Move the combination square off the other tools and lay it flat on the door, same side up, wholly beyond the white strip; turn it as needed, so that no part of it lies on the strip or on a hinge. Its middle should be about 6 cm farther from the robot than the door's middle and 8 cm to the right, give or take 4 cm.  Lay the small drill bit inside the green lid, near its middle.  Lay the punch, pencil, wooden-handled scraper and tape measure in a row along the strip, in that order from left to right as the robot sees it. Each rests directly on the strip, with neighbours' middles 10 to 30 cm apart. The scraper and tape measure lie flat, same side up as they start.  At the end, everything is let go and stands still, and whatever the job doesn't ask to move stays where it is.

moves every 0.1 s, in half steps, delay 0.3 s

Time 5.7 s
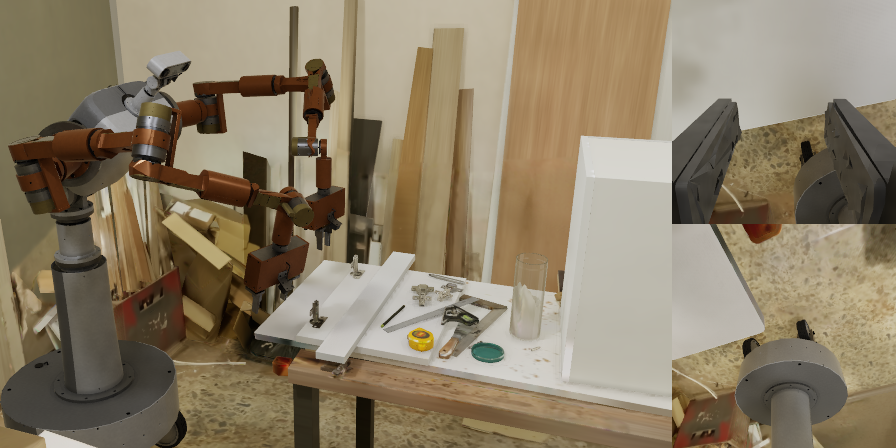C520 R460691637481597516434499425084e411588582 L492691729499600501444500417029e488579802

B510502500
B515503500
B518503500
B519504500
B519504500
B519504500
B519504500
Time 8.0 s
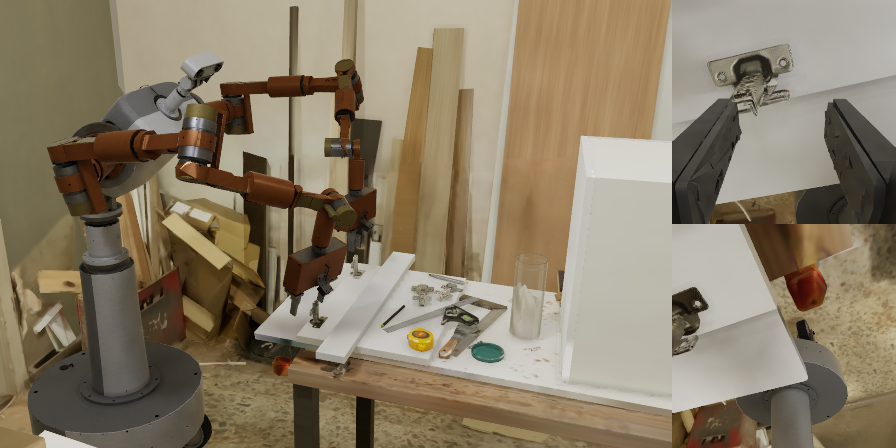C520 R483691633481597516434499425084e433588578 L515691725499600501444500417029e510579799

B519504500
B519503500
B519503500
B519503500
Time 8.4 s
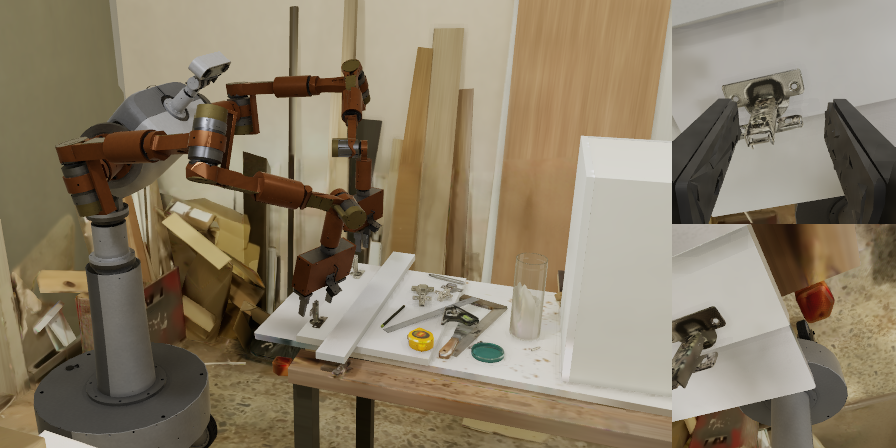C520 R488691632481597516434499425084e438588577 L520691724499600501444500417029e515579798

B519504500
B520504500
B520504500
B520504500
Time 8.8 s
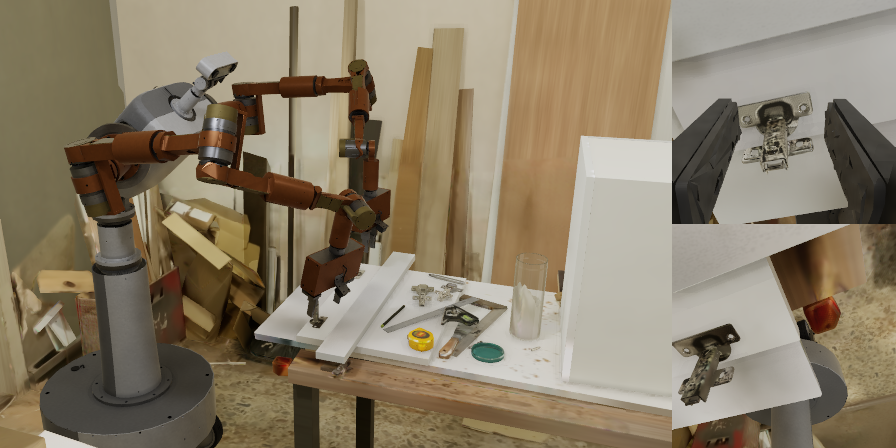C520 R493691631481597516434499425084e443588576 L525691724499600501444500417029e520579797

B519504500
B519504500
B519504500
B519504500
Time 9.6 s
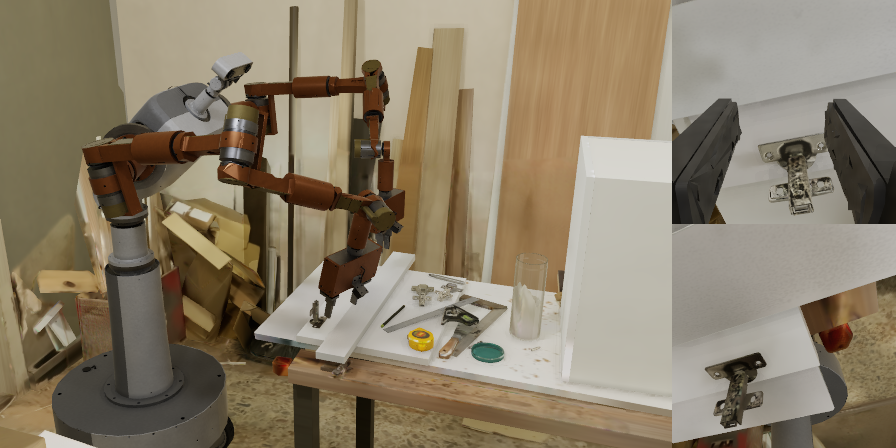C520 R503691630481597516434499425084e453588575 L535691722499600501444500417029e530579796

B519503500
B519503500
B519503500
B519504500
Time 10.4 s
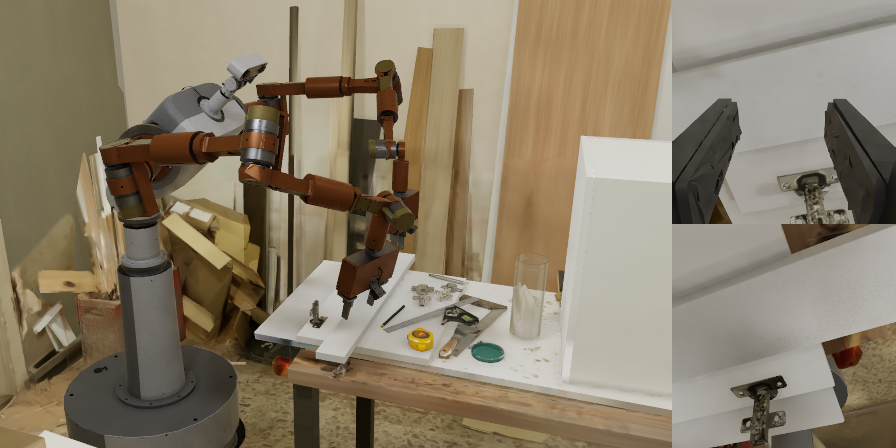C520 R513691628481597516434500425084e463588573 L545691720499600501444500417029e540579794

B519504500
B519504500
B519504500
B519504500
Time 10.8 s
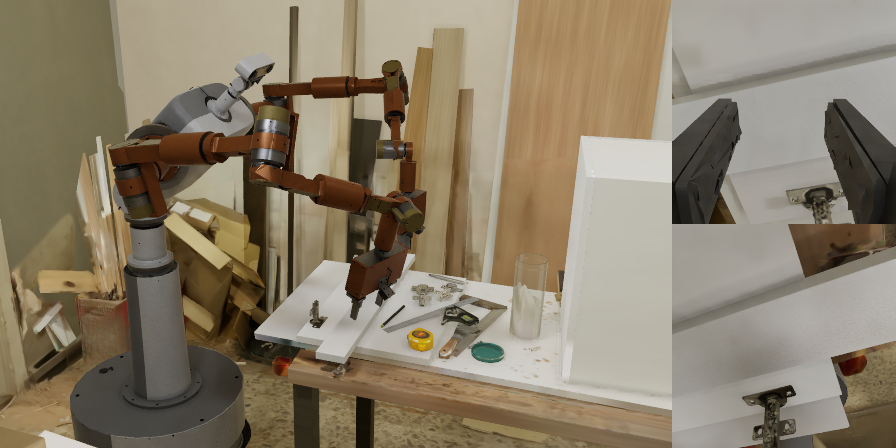C520 R518691628481597516434500425084e468588573 L550691720499600501444500417029e545579793

B519504500
B519504500
B519504500
B519503500
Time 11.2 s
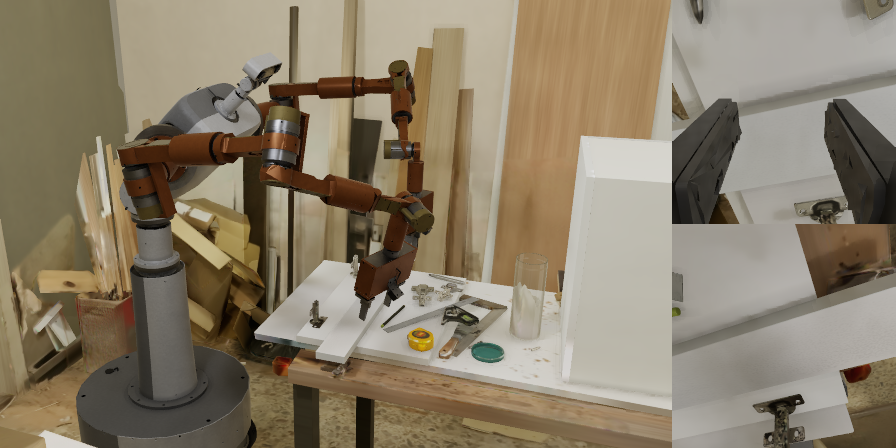C520 R523691627481597516434500425084e473588572 L555691719499600501444500417029e550579793

B519503500
B519503500
B519504500
B519504500
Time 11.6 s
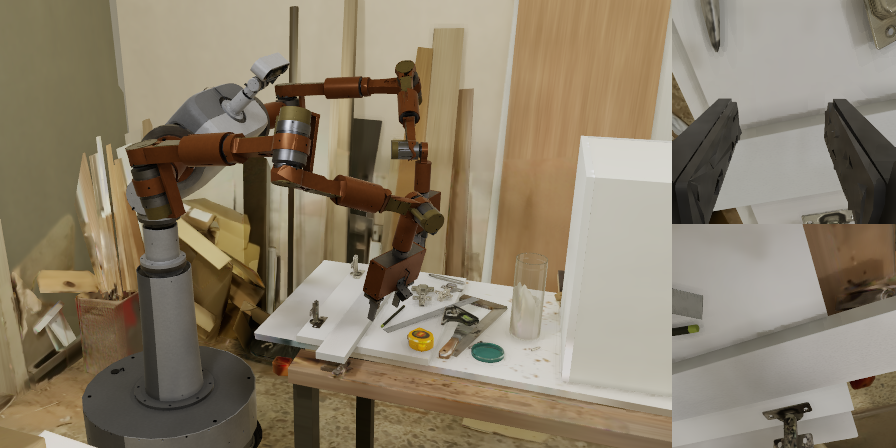C520 R528691626481597516434500425084e478588571 L559691718499600501444500417029e555579792

B519504500
B519504500
B519504500
B520504500
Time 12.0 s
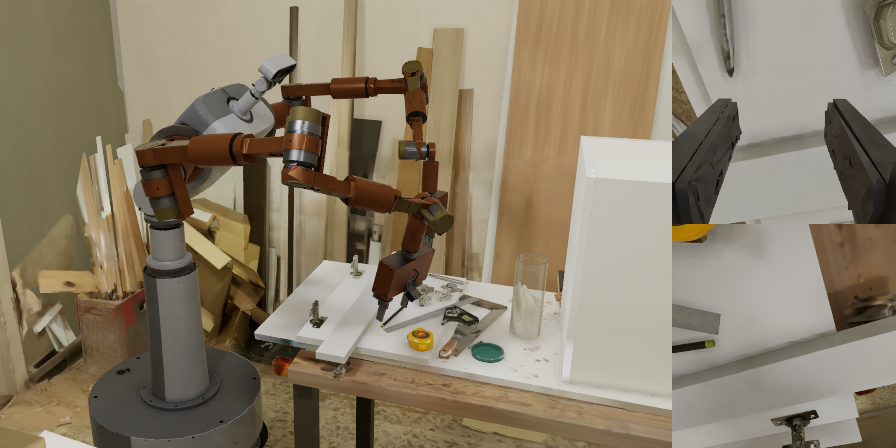C520 R533691625481597516434500425084e483588570 L564691718499600501444500417029e560579791

B520504500
B520504500
B519504500
B519504500
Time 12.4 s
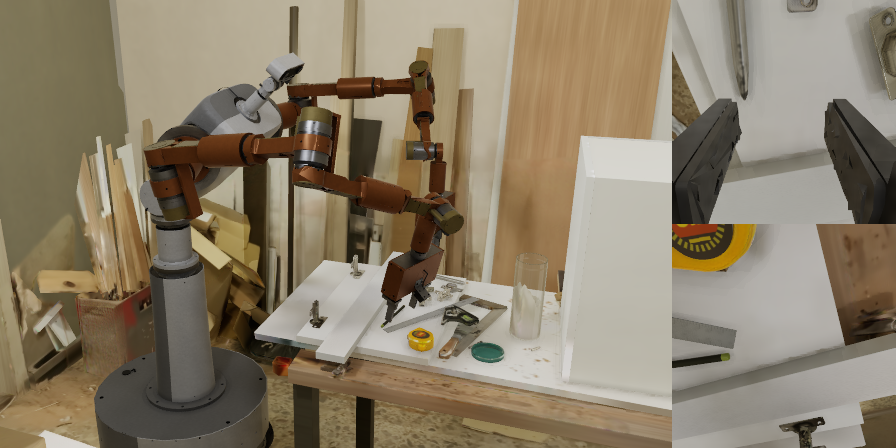C520 R538691625481597516434500425084e488588570 L569691717499600501444500417029e565579791

B519504500
B519503500
B519503500
B519503500
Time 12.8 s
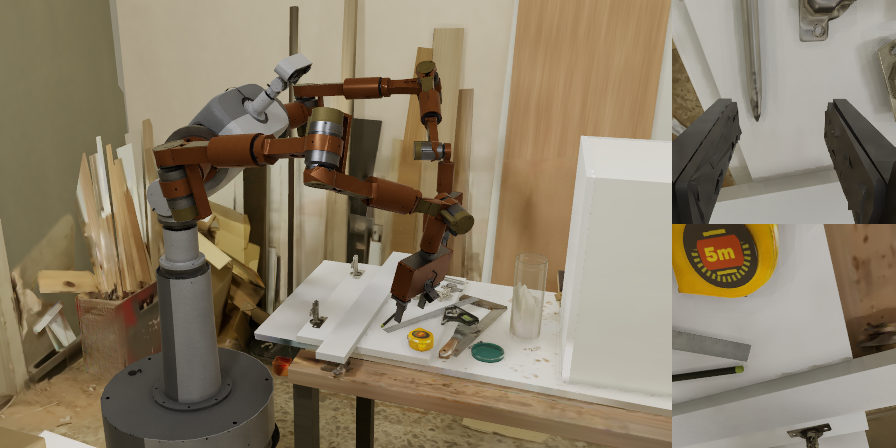C520 R543691624481597516434500425084e493588569 L574691716499600501444500417029e570579790

B519504500
B519504500
B519504500
B514503500
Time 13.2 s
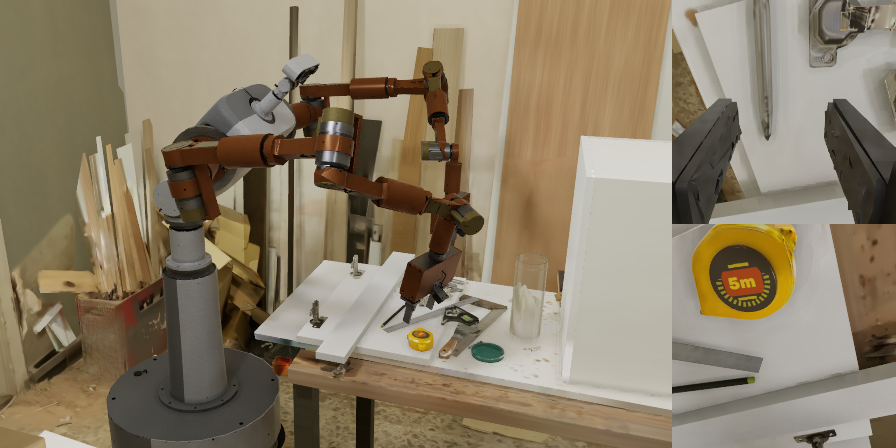C520 R548691623481597516434500425084e498588568 L579691715499600501444500417029e575579789

B509502500
B505502500
hold
hold
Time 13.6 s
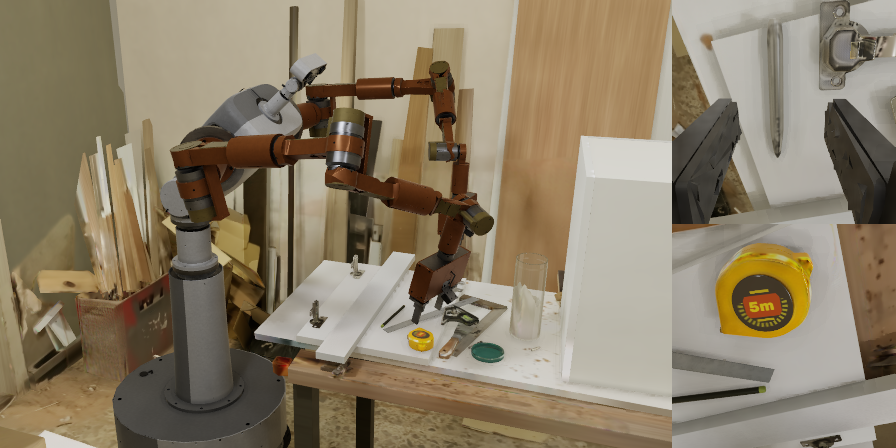C520 R552691622481597516434500425084e502588567 L584691715499600501444500417029e579579788

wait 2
R497508505 L492512507
R495516510 L483526514
R493526517 L476542523498498501500
R492534520 L471552526
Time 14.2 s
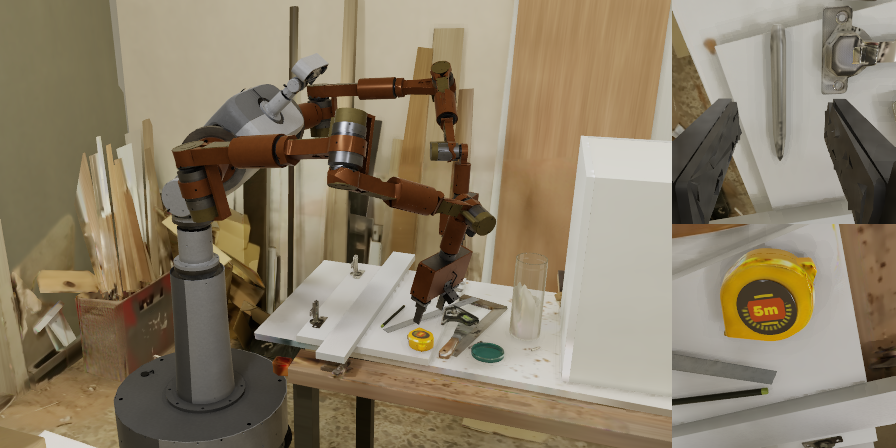C520 R553691623481597516434500425084e503588568 L584692714499600500444500417029e580579788

R494530513 L479546519
R497522505 L490536509
R499512503 L497520505
R500504500 L499506503
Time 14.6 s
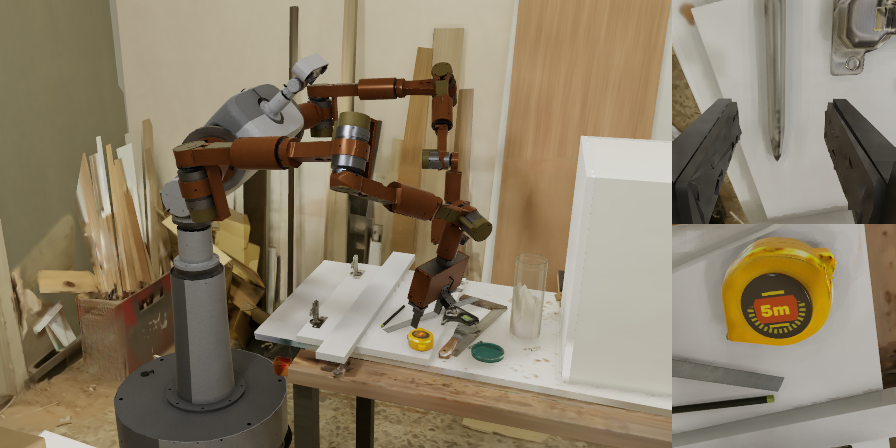C520 R552696626481597516434500425084e505590568 L579700718499600499445499417029e581581789

hold
hold
hold
R492516507 L501510502
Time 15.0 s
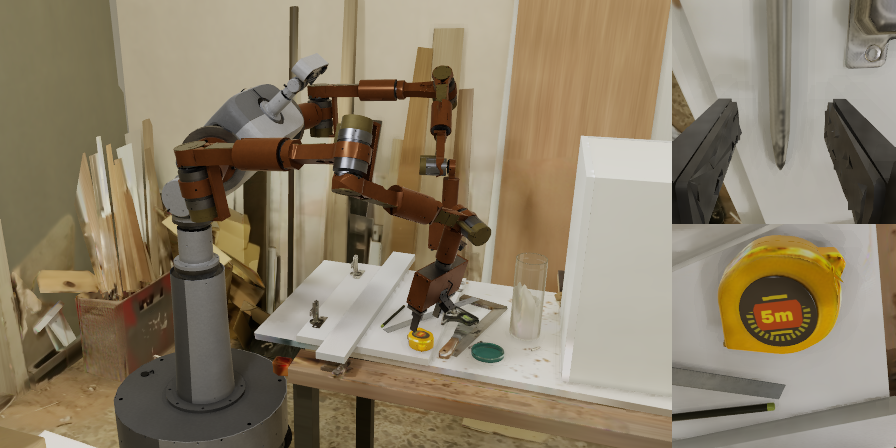C520 R552698626481597516434500425084e505591569 L578703719499600500445499417029e582583789

R485532511500502500500 L503518501
R487546506 L503528501
R494552502 L501536504
R498544501 L501530504
R498532501 L500522500
R500516500 L499512498
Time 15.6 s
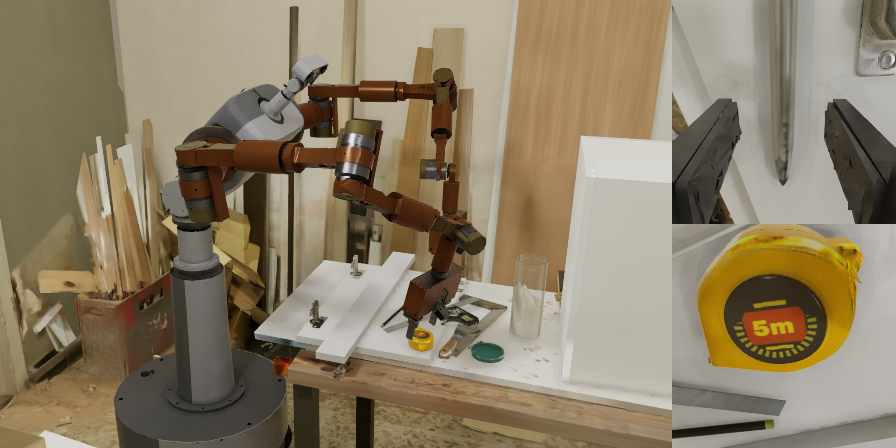C520 R550706628482597517433500426084e506594569 L579707720499600499445499416029e582585788

R500506500
hold
hold
hold
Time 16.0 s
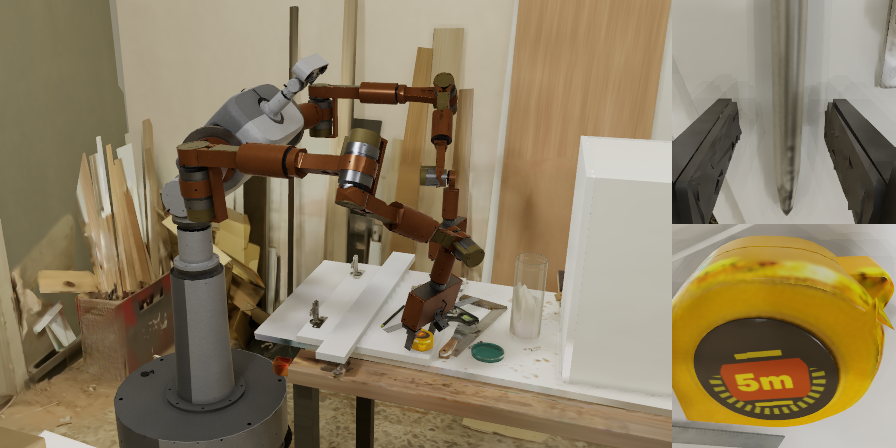C520 R549711628481597517433500426084e508598570 L579711720499600500445499416029e582588787

L500502500
L501504502
L501504502
L500506500
L500506500
L500504500
L500504500
L500506500
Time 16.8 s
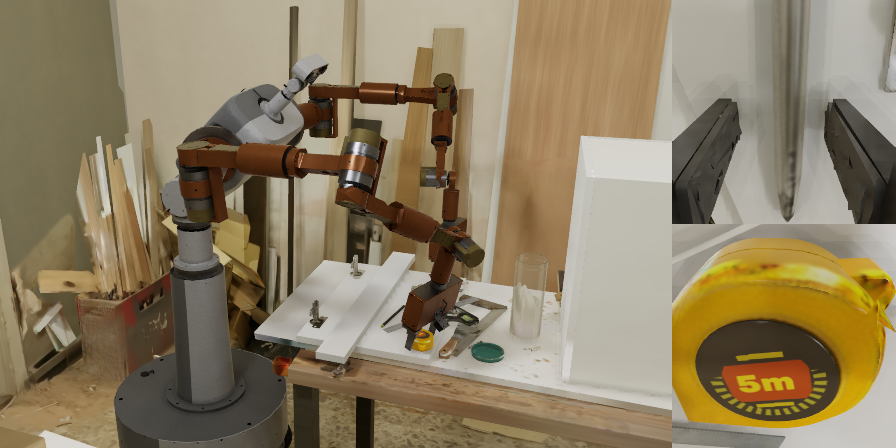C520 R549711628481597517433500426084e508598570 L579712720499600499445499416029e582588787

L500506500
L500506500
L500504500
L500504500
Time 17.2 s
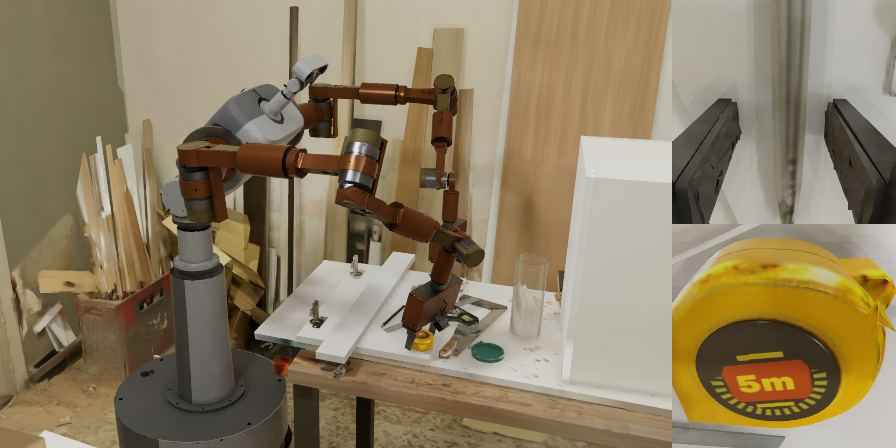C520 R549711628481597517433500426084e508598570 L579713720499600499445499416029e582589787

L500500500
L500500500
L500500500
L500498500
L498498501
R500500500500500500460 L499500503500500500478
R500500500500500500460 L501500502500500500478
R500500500500500500460 L500500500500500500494
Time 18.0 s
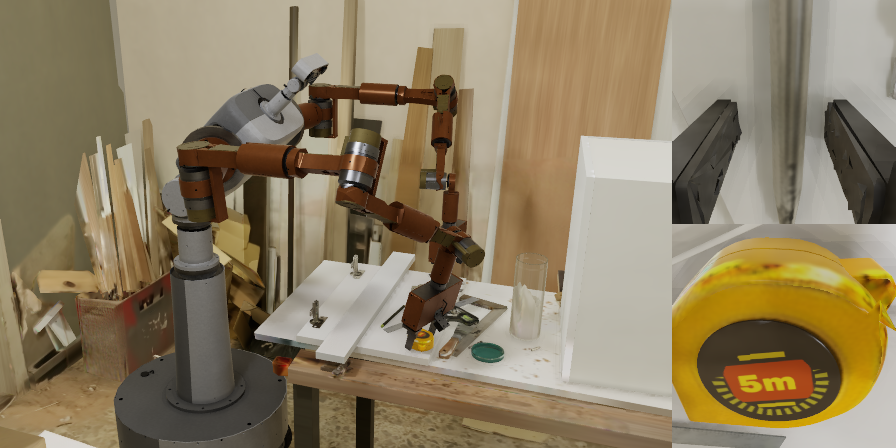C520 R550711628481597516433500426084e508598570 L579714720499600499445499416029e582589787

R500500500500500500460
R500486500500500500460 L500482500
R500472500500500500460 L500466500
R496450499 L492446507500512500490
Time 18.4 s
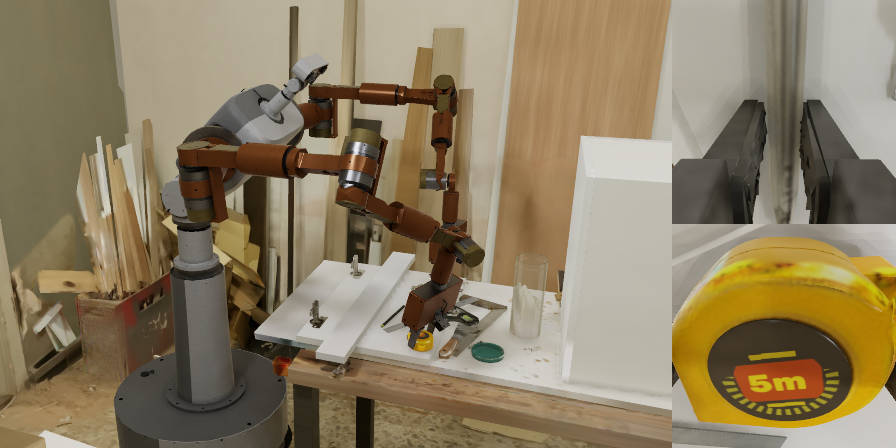C520 R550711628482597517433500426063e508597570 L579714720499600499445499416011e582588787

R489436499500498500490 L483430514500522500490
R463450497502492499490 L467450527500542500504
R439470494502486499490 L453478538500558500500
R417486491500482500490 L446494540500562500490
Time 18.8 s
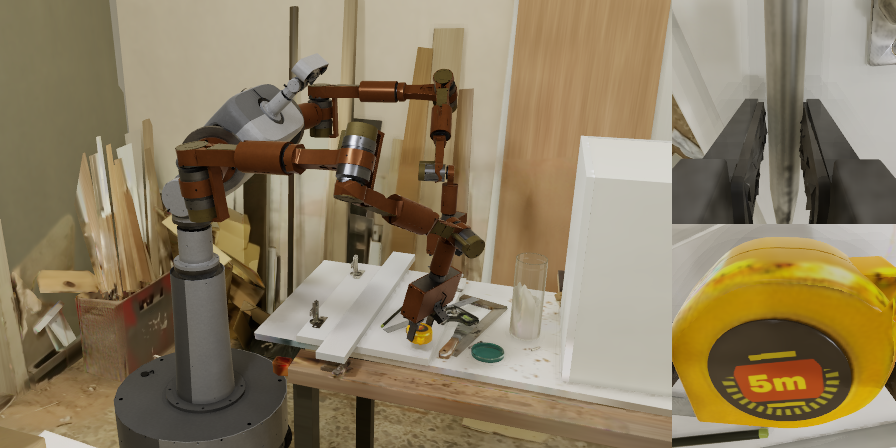C520 R549704627481597516434499425063e506594569 L578706721499600500440499420010e582584789

R406494488500480500490 L446498542500562500490
R398498489500478500490 L446498542498562501504
R395498487500478500490 L449498544500562500500
R400498488500478500490 L449500544500562500490
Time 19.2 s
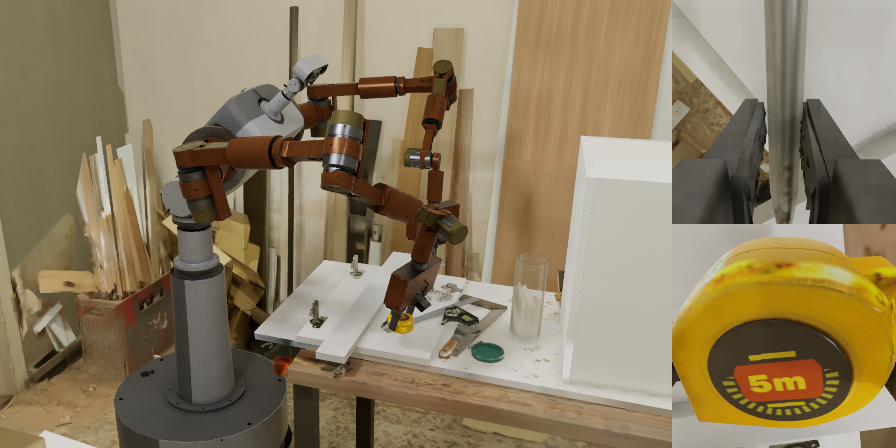C520 R535699627479597514442500418063e500587563 L567701729499600500413499451010e582579795

R404500489500480500490 L446500542500562500490e504498520
R419510490500484500490 L448506542500562500504
R432520492500486500490 L450510541500560500500
R461528496500492500490 L465526528500540500490
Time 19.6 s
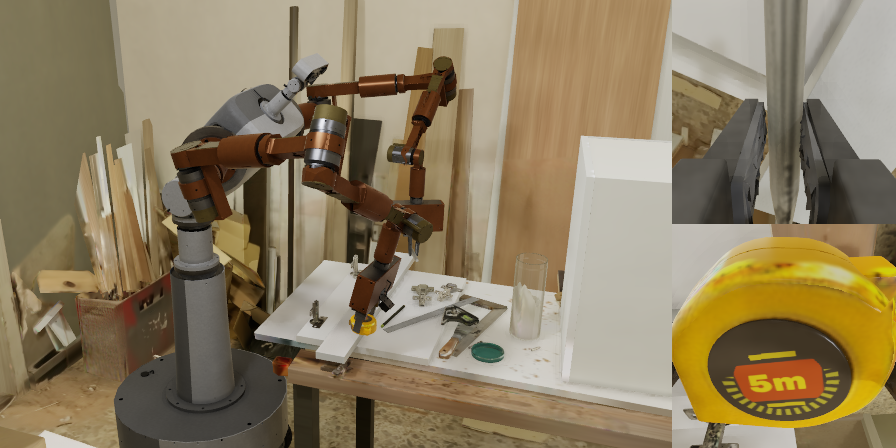C520 R513698624477597511457500410063e492584556 L556701738499600500400499497010e583578799

R482532497 L480538515500522500490
R495528497 L492534507500510500504
R498520501 L499524503
R500510500 L501512502500500500490e494496489
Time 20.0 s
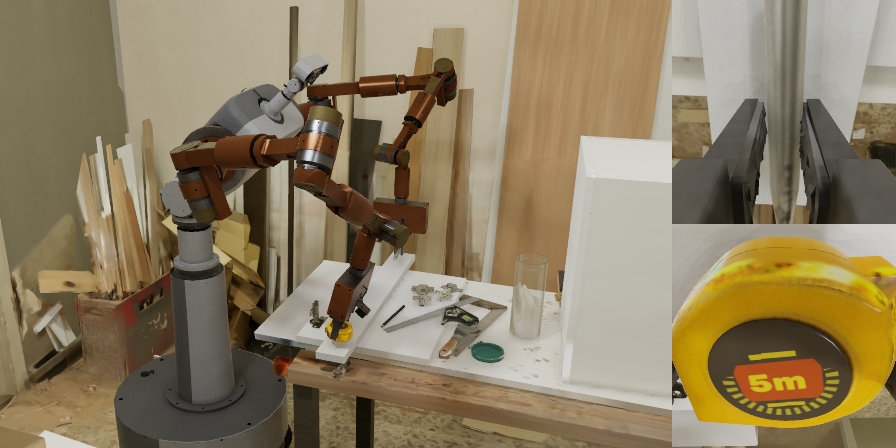C520 R501703623476597509464500407063e489584554 L548704745499600500405499532010e584579800

Le493490492
L499498498500500500504
hold
L500500500500500500490
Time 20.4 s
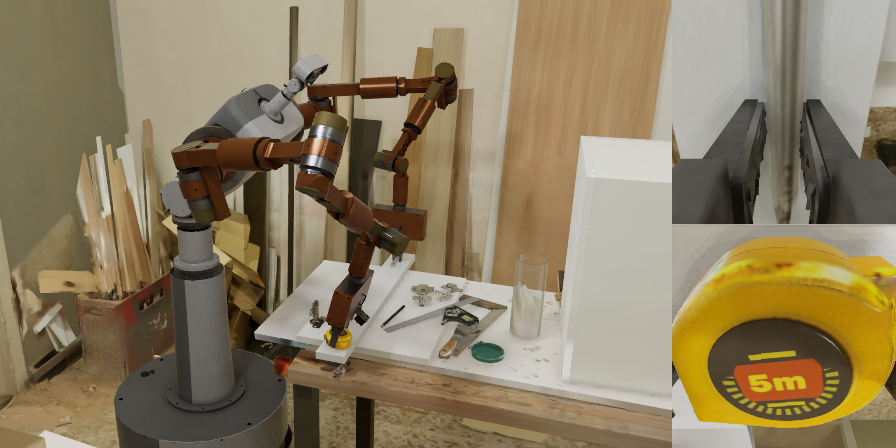C520 R501706622476597509464500407063e490586554 L547709745499600500406499535010e584581798

hold
R500500500500498500522 L500500500500500500519
R500498500500498500522 L500498500500500500519
R500482500500500500515 L500488500500500500509
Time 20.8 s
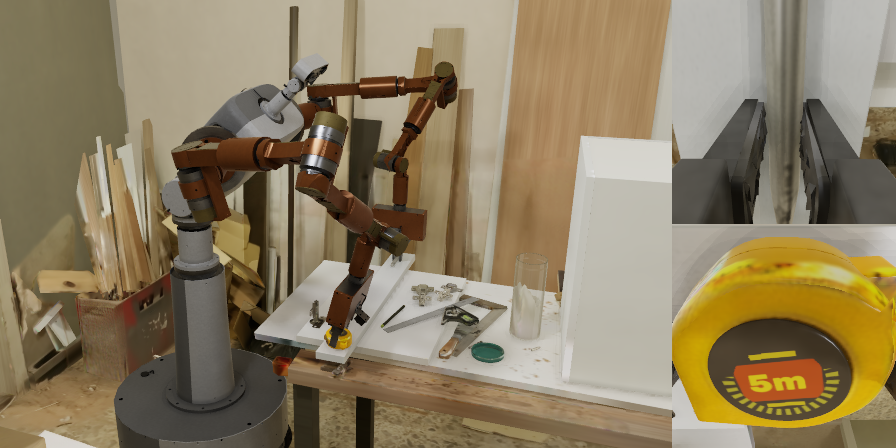C520 R501706622476597509464500407063e490586554 L547709745499600501406499535010e584581798

R500468500 L500478500
R513450515499486496500 L503462501
R524440528498472494500 L503448501e487452517
R543464549499452492500 L516438512500496500500e486444536
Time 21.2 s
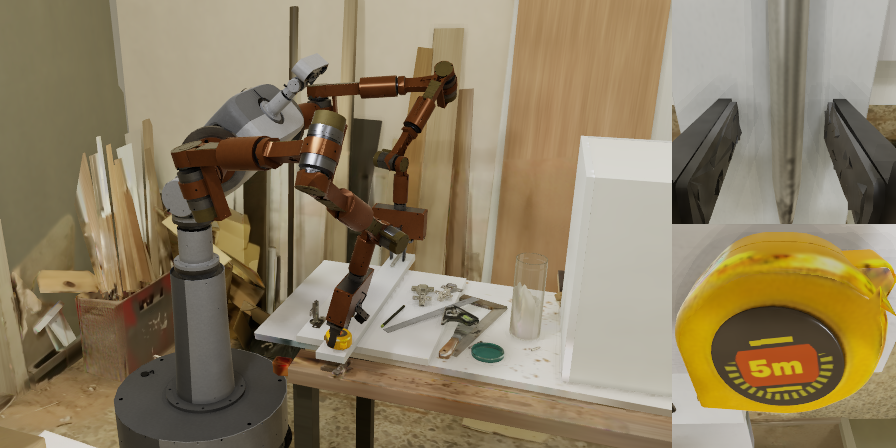C520 R501704622476597509464499407084e491585554 L547708745499600501406499535029e583579799

R558490563498436488500 L528432522499492498500
R570504578499424485500 L543448536499488498500
R576504587501418485500 L553464548500486500500
R578506590504416486500 L562474556500484500500
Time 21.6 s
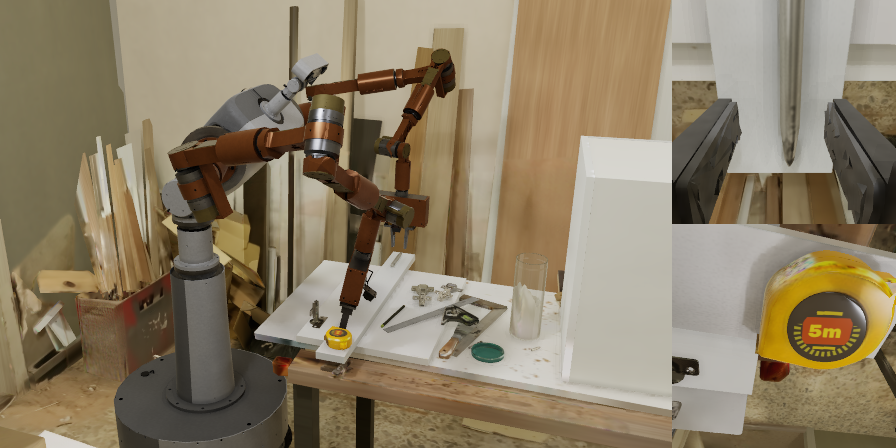C520 R507696629479598503490500401084e495580561 L549697747499600501406499534029e582571804

R578506590506414487500 L565482559500484500500
R571506582507422489500 L563486559498484501500
R562504575508432491500 L563486558499484498500e489486577
R546518557506448494500 L553488548499486498500e487486557
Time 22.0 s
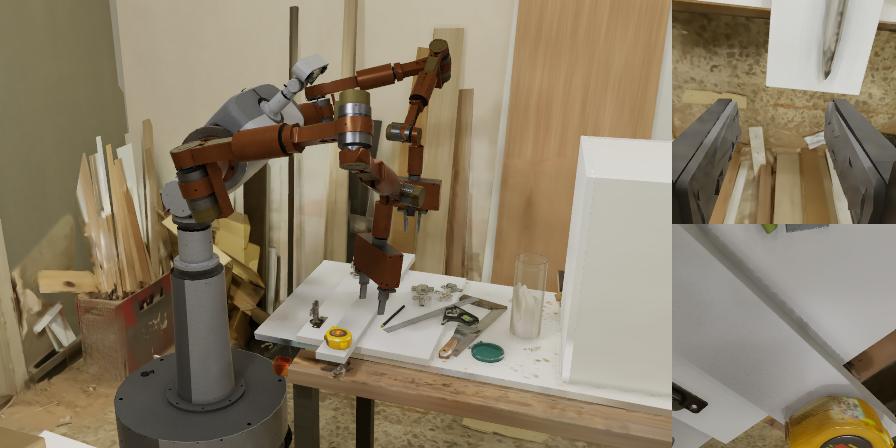C520 R524697647491600496549501413084e509582580 L560689757499600500403499525029e581566821

R535534543507462496500 L543488537500488500500
R517538522503480497500 L527492527500492500500
R504538505 L518496517500494500500
R499520503 L509498508
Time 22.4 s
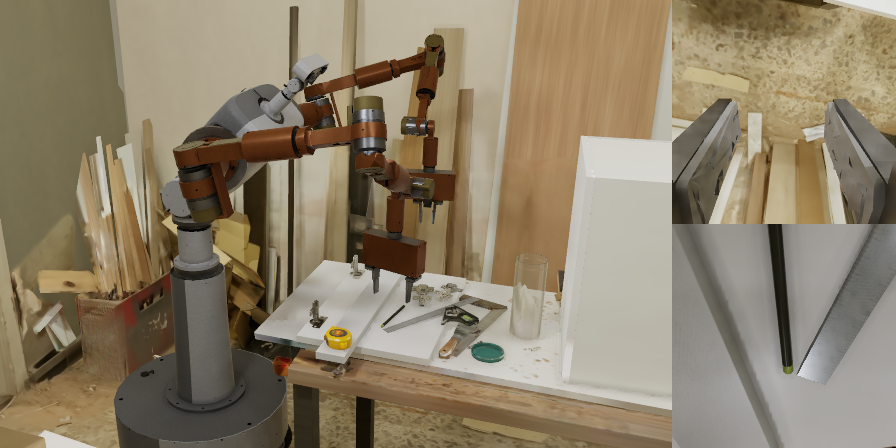C520 R536699661499600499583501444084e516587590 L572687768500600500401500514029e580565835

R500506500
hold
hold
hold
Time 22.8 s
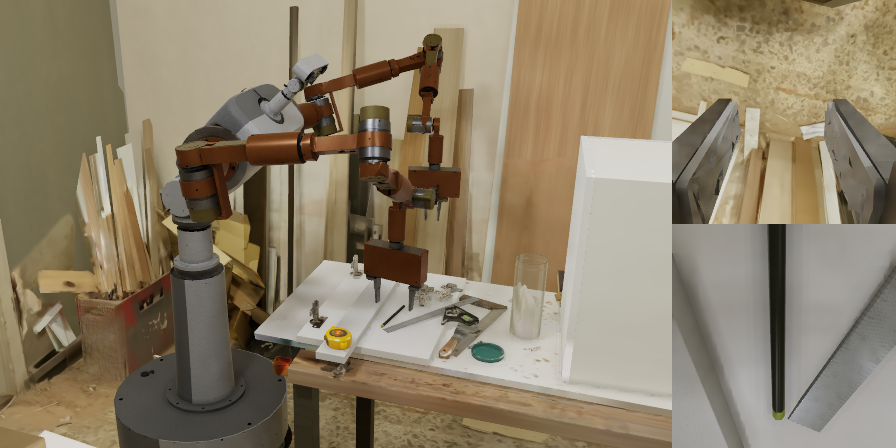C520 R537705663500600500586500449084e518591592 L575686771499600500401499510029e579565840

hold
R497506499500500500460
R496510495500500500460
R496516495500500500460
R496522495500500500473
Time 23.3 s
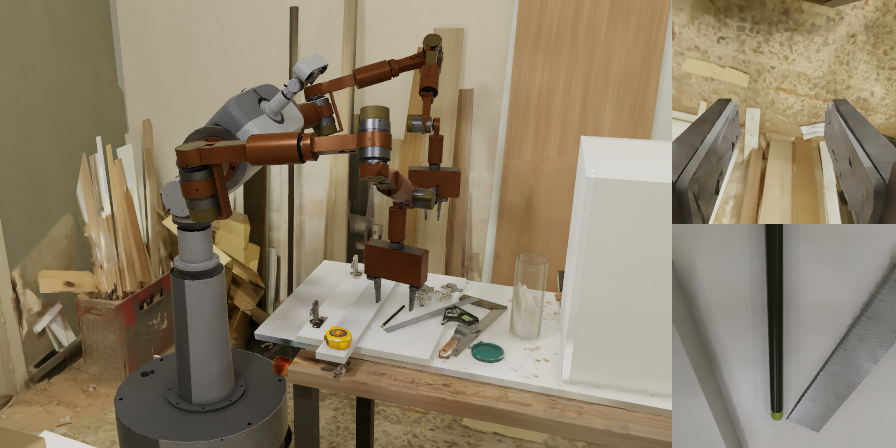C520 R537705663500600500586500449074e518592592 L575686771499600500401499510029e579565840

R496526495500500500487
R499526496501500502495
R499520498
R500514500
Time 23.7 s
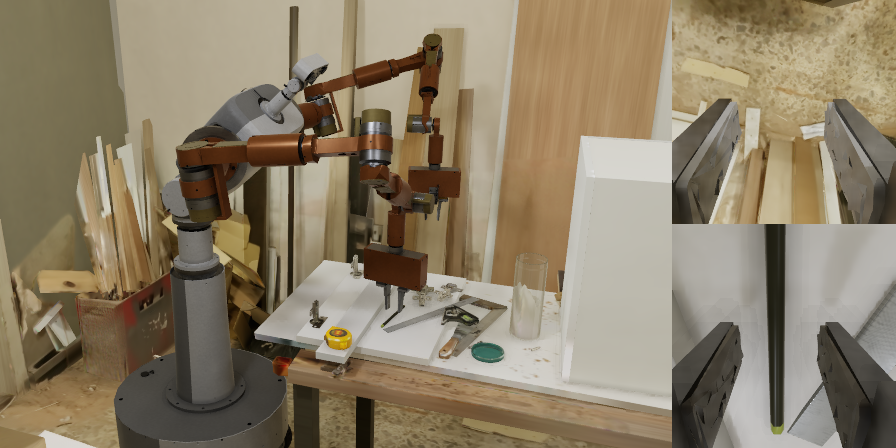C520 R537709662500600500586500449024e519593592 L575686771499600500401499510029e579565840

R498506501
hold
hold
hold
